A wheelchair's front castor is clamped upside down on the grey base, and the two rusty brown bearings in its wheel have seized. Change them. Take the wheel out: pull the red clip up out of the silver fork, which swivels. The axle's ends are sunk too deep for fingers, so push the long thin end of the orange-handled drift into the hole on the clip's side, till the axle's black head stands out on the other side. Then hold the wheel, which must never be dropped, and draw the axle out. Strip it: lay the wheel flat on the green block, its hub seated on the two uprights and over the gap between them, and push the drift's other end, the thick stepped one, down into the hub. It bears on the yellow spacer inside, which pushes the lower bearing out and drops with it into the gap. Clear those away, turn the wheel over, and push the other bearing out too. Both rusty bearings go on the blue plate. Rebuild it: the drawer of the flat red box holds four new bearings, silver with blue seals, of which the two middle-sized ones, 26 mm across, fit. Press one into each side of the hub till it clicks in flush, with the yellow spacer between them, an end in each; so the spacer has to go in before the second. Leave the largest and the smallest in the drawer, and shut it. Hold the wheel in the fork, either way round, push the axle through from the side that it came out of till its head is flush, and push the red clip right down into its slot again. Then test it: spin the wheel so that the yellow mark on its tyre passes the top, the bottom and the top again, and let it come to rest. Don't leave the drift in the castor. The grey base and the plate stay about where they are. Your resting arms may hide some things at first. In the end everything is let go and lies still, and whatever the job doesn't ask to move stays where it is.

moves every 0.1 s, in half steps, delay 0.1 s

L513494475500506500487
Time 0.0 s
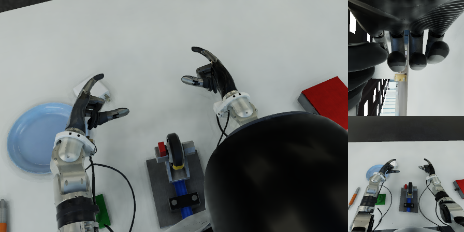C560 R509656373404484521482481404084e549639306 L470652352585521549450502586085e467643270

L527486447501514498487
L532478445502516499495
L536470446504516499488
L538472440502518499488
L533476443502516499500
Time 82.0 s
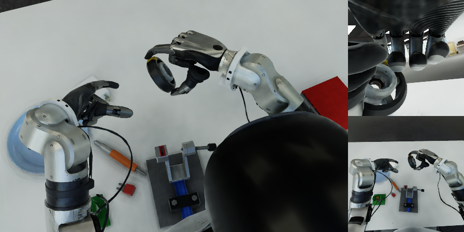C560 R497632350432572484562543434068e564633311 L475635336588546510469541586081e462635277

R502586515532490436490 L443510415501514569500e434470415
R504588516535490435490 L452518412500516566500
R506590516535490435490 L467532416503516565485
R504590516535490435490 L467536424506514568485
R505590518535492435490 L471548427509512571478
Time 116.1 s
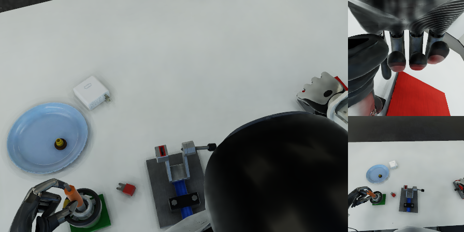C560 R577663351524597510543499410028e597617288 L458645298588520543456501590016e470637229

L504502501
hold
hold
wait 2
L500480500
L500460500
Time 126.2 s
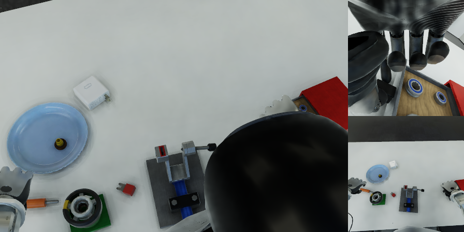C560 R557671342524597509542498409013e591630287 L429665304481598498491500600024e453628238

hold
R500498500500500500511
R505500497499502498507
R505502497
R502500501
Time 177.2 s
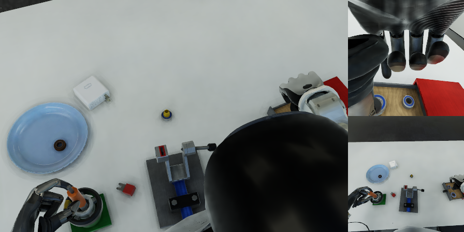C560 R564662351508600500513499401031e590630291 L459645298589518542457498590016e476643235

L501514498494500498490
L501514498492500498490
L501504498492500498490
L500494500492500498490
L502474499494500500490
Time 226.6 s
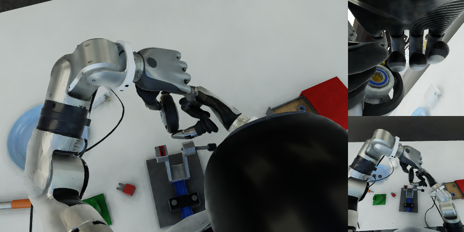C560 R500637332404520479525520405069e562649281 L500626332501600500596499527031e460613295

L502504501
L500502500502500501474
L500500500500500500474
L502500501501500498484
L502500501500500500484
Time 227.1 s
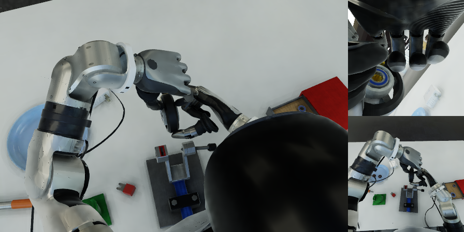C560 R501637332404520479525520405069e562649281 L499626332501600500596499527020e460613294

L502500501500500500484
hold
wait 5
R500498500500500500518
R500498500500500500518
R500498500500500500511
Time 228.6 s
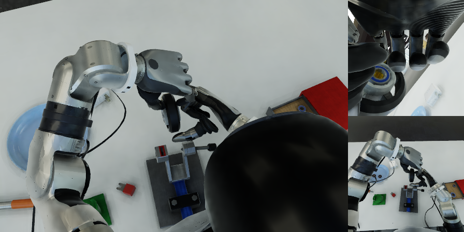C560 R501637331404520479525520405080e563649281 L500626332501600500596499527020e460613295

R576500509498500501500
R582500496493500502500
R569496492493500504500
R555504488492500506495 L505514474500502500490
R549518487490502506495 L513528447500504500490
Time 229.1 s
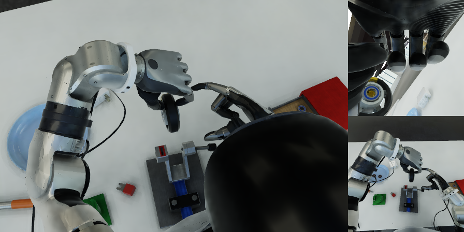C560 R515637332404518478525516405080e570647277 L500627331501600500596500527020e460614294

R552530484486502504500 L519532431502506501490
R536520491491500504500 L516514457504504501490
R526536495491500504479 L509502484
R522554496488502505479 L502496499
R519548497489502503493
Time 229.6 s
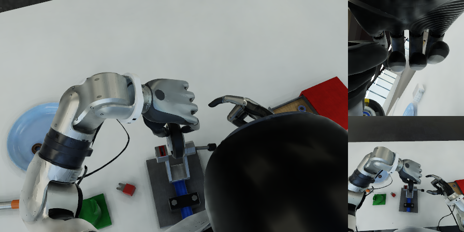C560 R523643329404513477525509404062e573646272 L502632322500600499597500524020e457620288

R517542499491502504482
R515542498491502502481
R513544497491502502493
R512538495491502502500
R509532496493500502500
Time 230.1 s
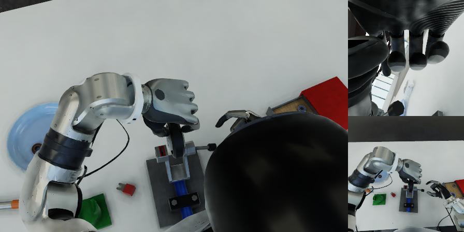C560 R525652329403509477523503403039e572646271 L502631322500600500597500524020e457620288

R507520496
R501516496496500501494
R495512495498500501494
R491514495
R491514495498502499500
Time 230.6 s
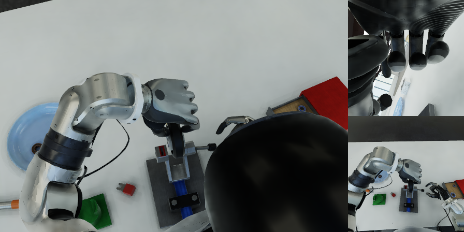C560 R525656328403507477523501403034e572646271 L502632322500600500597500524020e457620288

R491514495
R495512496
R499510496
R501506496
R502504499
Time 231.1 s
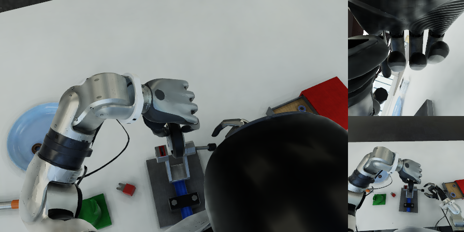C560 R523657328403506477523500403034e570647270 L502632322500600500597500524020e457620288

R502504499
R502504499
R502504499
R502504499
R502502499
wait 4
R494498498
R488496497
R483496495
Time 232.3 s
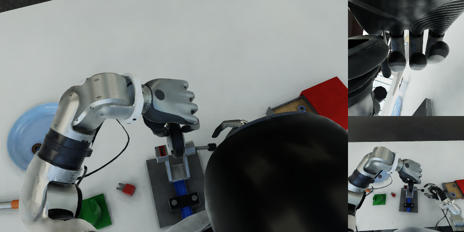C560 R523658327403507477523500403034e570647270 L502632322500600500597500524020e457620288

R481498493
R483498495
R485500496
R490500497
R494500498
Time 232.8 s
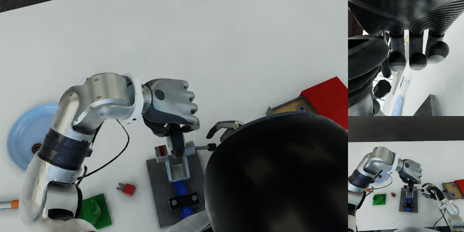C560 R520657326403507478522500403034e569647269 L502632322500600500597500524020e457620288

R496500499498500499474
R498500499498500499474
R498500499498500501488
R498500499499500502489
R498500499499500502489
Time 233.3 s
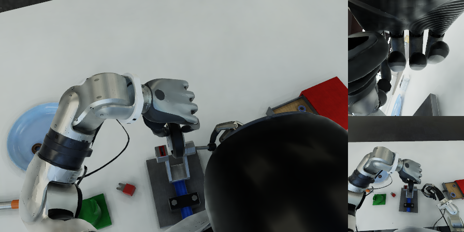C560 R520657326403507478522500403014e569647269 L502632322500600500597500524020e457620288

R500500500499500502489
hold
hold
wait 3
R500492500502498486490 L499506502
R502486501505500474490 L499510502
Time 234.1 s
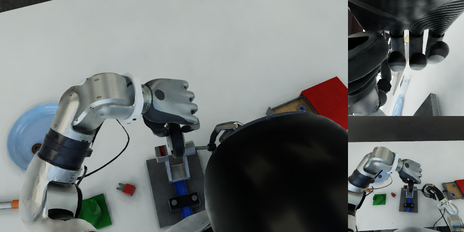C560 R520657326403507478522500403014e569647269 L502632322500600500597500524020e457620288

R502488501507500475490 L499508502
R504488501507500475490 L502510501
R504486501508500471490 L502512501
R504490501507500475490 L502510501
R506492502506502477490 L500508500
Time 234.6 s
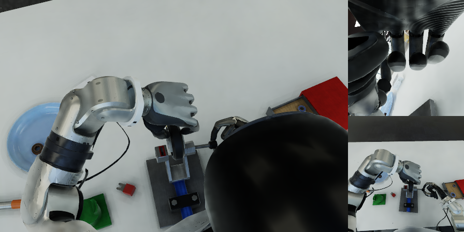C560 R520654326406525477523499403014e572646269 L502634322500600500597500525020e457622288

R510492501506502479490 L500512500
R508492502504500485490 L502510501
R506496502503500490490 L502504501
R504500501
hold
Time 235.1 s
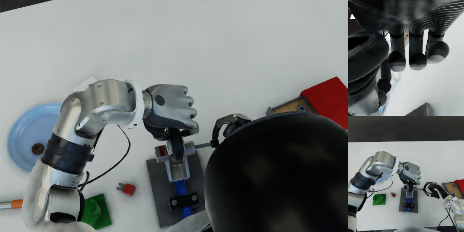C560 R521653326409534478523498403014e573646269 L502635322500600500597500525020e457623287

hold
hold
hold
hold
hold
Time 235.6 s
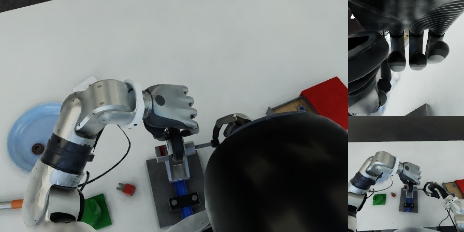C560 R521653326409536478523499403014e573646269 L502635322500600500597500525020e457623287

hold
R502500501500502500490 L500506500500504500490
R502500499498504499490 L500512500
L500512500
L500514500
L500516500
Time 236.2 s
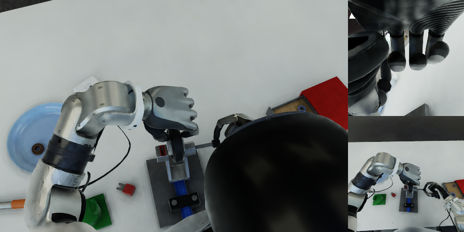C560 R522653326409536479522499402014e573646269 L502637322500600500597500523020e458623287

L500514500
L500514500
L500514500
L500512500
L500512500
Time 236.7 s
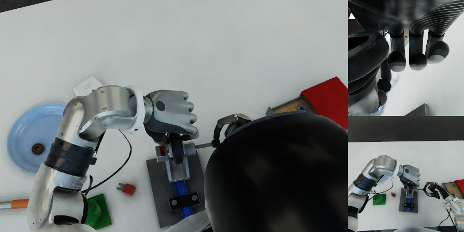C560 R522653326409536479522499402014e573646269 L502640322500600500597500523020e458625287

L500516500
L500514500
L500512500
L500514500
L500512500
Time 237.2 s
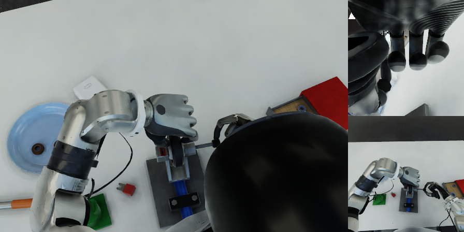C560 R522653326409536479521499402014e573646269 L502643322500600500597500523020e459626286

L500514500
L500514500
L501512498
L500506500
hold
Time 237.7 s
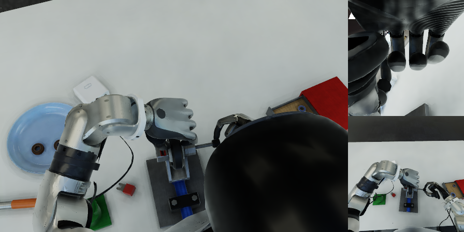C560 R522653326409536479521499402014e573646269 L502645322500600500597500523020e459628285

hold
hold
hold
R494500498
R490500497500502500490 L501500498
R489500495
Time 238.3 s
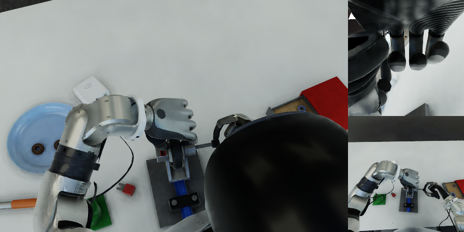C560 R521653326409536480521498402014e573646268 L502645322500600500597500523020e459628285

R487500494
R485500494500502500490
R487498494
R491498495
R495500496
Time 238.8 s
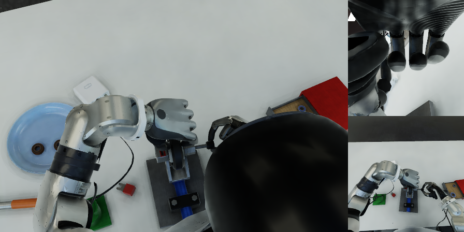C560 R519653325409536482519498402014e571646267 L502645322500600500597500523020e459628285

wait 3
R494500498
R490500497
R487500496
R485500496
R488500497
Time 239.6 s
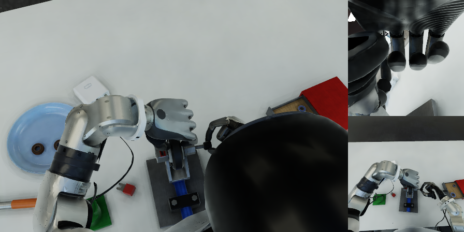C560 R517653325408536482519499402014e570646267 L502645322500600500597500523020e459628285

R494500498
hold
hold
R492500498
R487500496
R488500497
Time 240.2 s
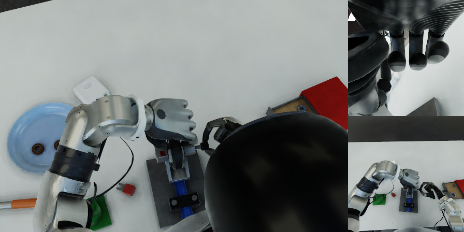C560 R516653325408536482519499402014e569647267 L502645322500600500597500523020e459628285

R488500497
R485500496
R488500497
R492500498
hold
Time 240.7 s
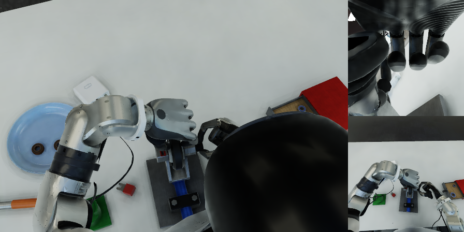C560 R513653324409536482519499402014e568647268 L502645322500600500597500523020e459628285

hold
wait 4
R500500500500500500514 L500502500500500500505
hold
R500500500500500500507 L500500500500500500514
L499500502500500500506
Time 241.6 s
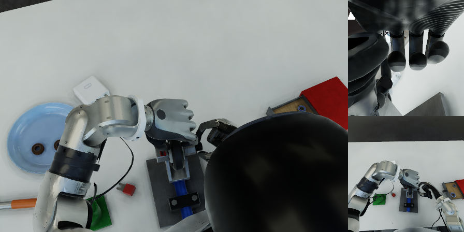C560 R513653324409536481520498402020e568647268 L502645322501600500597499523020e459628285

R507498504498500514500
R513498506497500526500
R516496509494500536500
R518496509494500538500
R514496508497500526500
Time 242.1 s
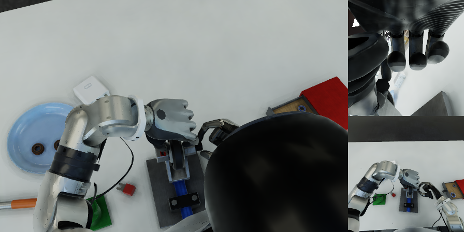C560 R514654325405523479521498402020e568647267 L502645322501600500597499522023e459628285

R514494508497500526500
R514492508496500530500
R512494508497500524500
R509494505500500515478
R505494504500500506478
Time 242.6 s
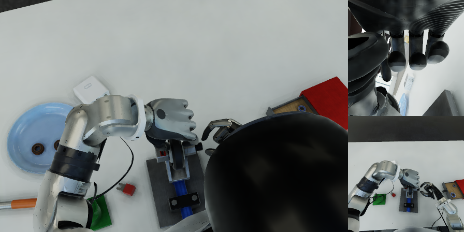C560 R516654325403505478522499402012e568647268 L502645322501600500597499522023e459628285

R503494503
R503496503
R503496503
R501496502
hold
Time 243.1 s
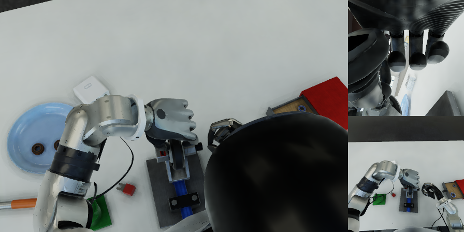C560 R517653326402503478522499402000e568647268 L502645322501600500597499522023e459628285

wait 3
R496500499
R490500499
R486500498
R483502495
R483502495
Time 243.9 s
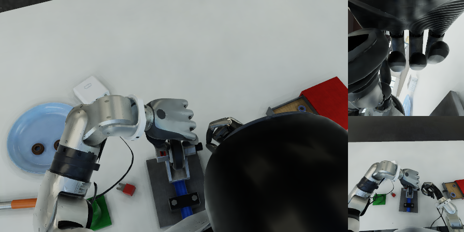C560 R516652326402502478522499402000e567648268 L502645322501600500597499522023e459628285

R483502495
R483502495
R481502495
R481502495
R479502492
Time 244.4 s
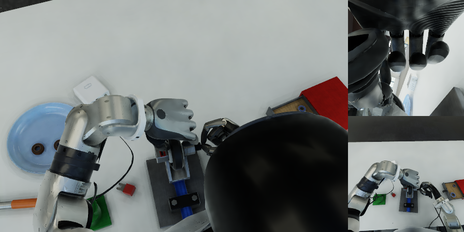C560 R513652326402503480520499402000e566648268 L502645322501600500597499523023e459628285

R478500490
R478500490
R485502494
R491502495
R493502496
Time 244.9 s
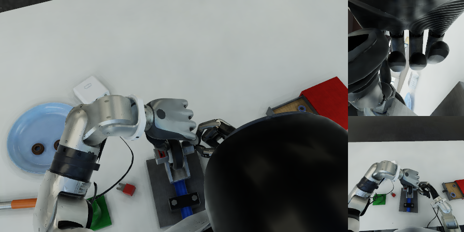C560 R511652325402503479521499402000e565648268 L502645322501600500597499523023e459628285

R493502496
R493502496
R493502496
R495502495
R495502496
R497502497
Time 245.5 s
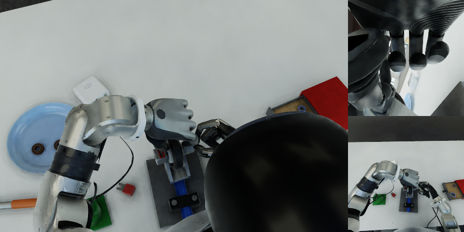C560 R510652325402503480520500402000e564648268 L502645322501600500597499523023e459628285

R499502498
hold
hold
hold
R513502504 L501500498500500500514
R521500508 L500500500500500500514
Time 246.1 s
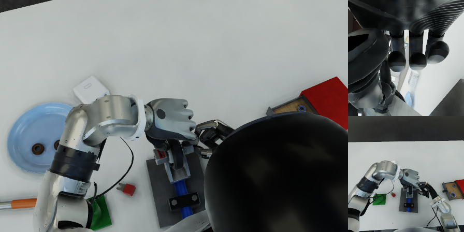C560 R510653325402503478522499402000e565648268 L502645322501600500597499523024e459628285

R524498509 L500500500500500500507
R520496510
R518496509
R518498511
R520498512
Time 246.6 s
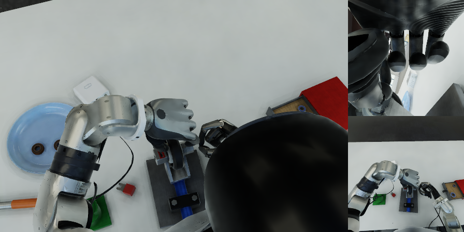C560 R513653325403504477523499403000e566648269 L502645322501600500597499522031e459628285

R520496512
R520496510
R516496509
R510496507
R507496506
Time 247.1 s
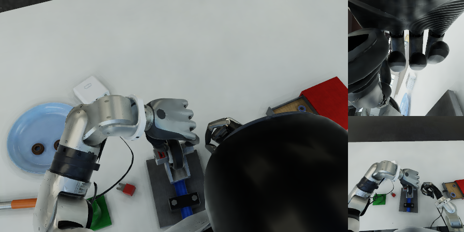C560 R516653326403504477523499403000e568648269 L502645322501600500597499522031e459628285

R505496505
R505496505
R505496505
R503498505
hold
hold
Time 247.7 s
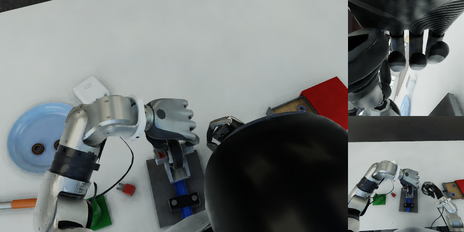C560 R516653327403503478522499402000e568647270 L502645322501600500597499522031e459627285

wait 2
R523504506509498476514 L500476500
R544508512518496451507 L499454498
R557512518523494434500 L494420492502492501500
R559512519523496432500 L487402488502482501500
R562512522524496430506 L480386484502470501500
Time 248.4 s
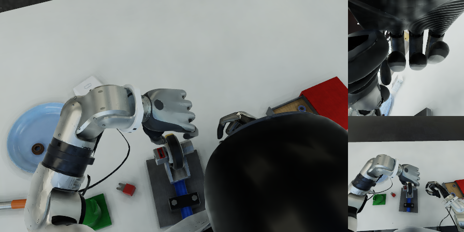C560 R524654329408532476526502403006e575645272 L501636322499600501597501526031e457623286

R562512522526498430506 L474382480502464501500
R564512522526498430506 L456400471502460501500
R566512523526498430505 L439420464502460501500
R568512525526498430507 L433482465502460501500e450476419
R568512525526498430506 L436536468504460501500e458506397
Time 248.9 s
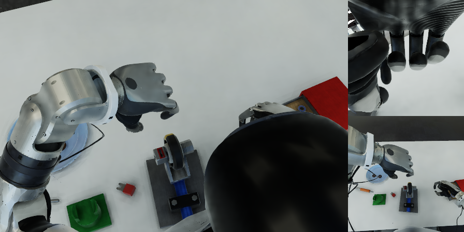C560 R537657332439577482533505406010e585639276 L491615317496600503585502553031e449613281

R568512525526498430507 L455580477506462502500
R568512523526496430506 L474592491511462505500
R568512523526498428507 L480604498514462508500
R570510526526498428505 L481612501514460510500
R570508526528498429507 L481616503514460510500
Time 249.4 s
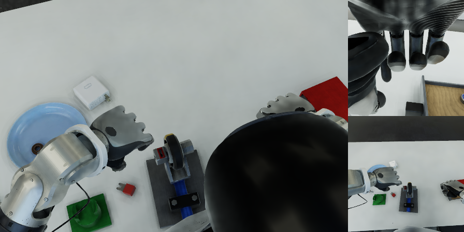C560 R551660336487599496540502409019e590633279 L483636311495600502566502575031e446622260

R572508526528496429506 L479620502511460511500
R548504520520498452500 L477624500509460511500
R528500512511502476500 L478628498507460512500
R514496508507504491500 L484582498505474512500
R512494508505504495500 L490538497504490509500
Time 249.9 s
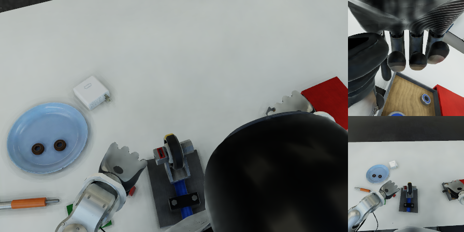C560 R559662339521597509544498410023e592630281 L480663311490599505540499592031e456635246

R510494507503504497500 L497508497
R510494507503504497500 L500506494
R510496507 L502504494
R509496507 L500506494
R505498504 L502504494
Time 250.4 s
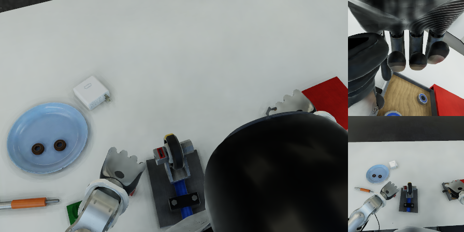C560 R560662339523597510543499410023e592630281 L479666311488599506538499593031e457636245

L501502496
hold
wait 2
L500514500498498501500
L500526500
L498532499498496499500
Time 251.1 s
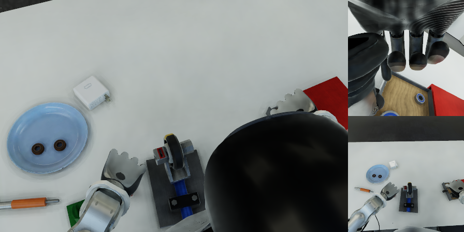C560 R561662340523597510543499410023e592630281 L479667311487599505538500593031e458637244

L498524499
L500520500
L500518500
L502516501
L502516501
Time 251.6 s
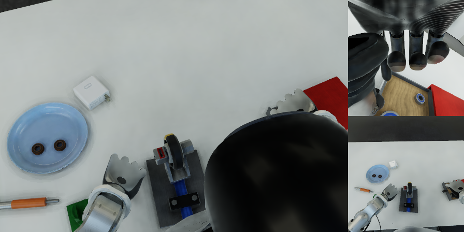C560 R561662340523597510543499410023e592630281 L479672311487599505537500593032e459638244

L502518501
L500516500
L500512500500500500492
L502508501500500500492
L502506501
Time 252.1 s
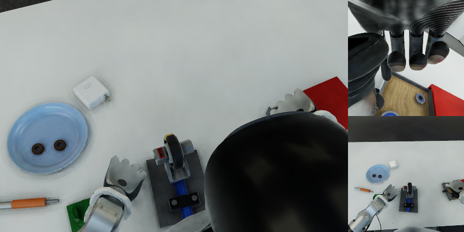C560 R561662340523597510543499410023e592630281 L479674311486599505537500593030e460638244

L502504501
L502502501500498500474
L502502501501498498474
L502502501501500498484
L501502498500500500484
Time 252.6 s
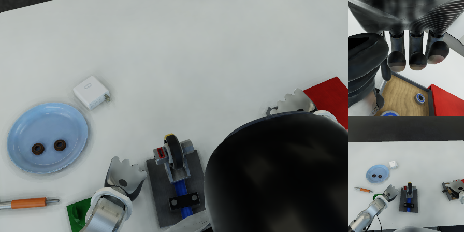C560 R561662340523597510543499410023e592630281 L479675311486599505536500593019e460638244

L501502498498500499484
hold
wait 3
R486516504 L500478500
R474532509 L500454500
R473540509 L503428513503494482490
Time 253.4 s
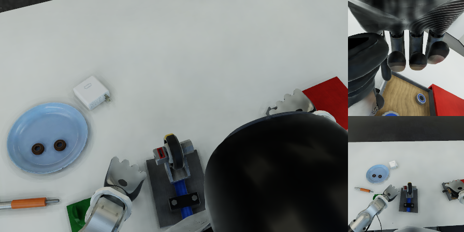C560 R560663340523597510542499409023e591631281 L478674310486599503536502593019e460638244

R480538505 L503416526506486464490
R487532503 L502412536505476445490
R491526502 L501412540503472437490
R493516502 L503412542502470432490
R493506502 L501414540502468432490
